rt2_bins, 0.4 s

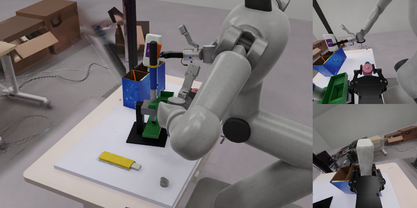R 495 -316 209, 98 12 -13, 9 -96 -26, 48. L 194 -16 225, 4 -97 -24, -100 -3 -6, 37. Camera -165 1132 935, 35 -76 -54, -91 -42 0

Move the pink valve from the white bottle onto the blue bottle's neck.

0 129 130 123 128 128 128 243 127 127 126 130 136 130 255
